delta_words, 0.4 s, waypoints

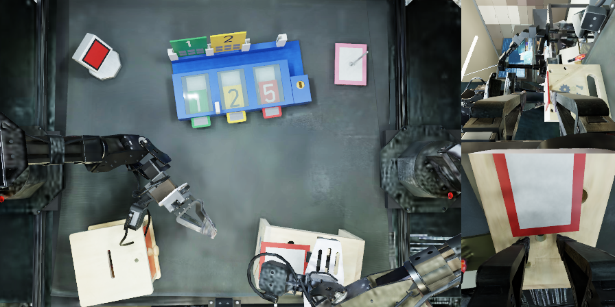R 179 713 -196, 1 100 -1, 16 0 99, 30. L -23 702 -121, 64 0 -77, 0 100 0, 28. Camera 853, 2 100 5, 100 -2 0

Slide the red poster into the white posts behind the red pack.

R left 15 up 1 away 4 tipleft 1 close 1 L right 0 tipaway 0 open 1
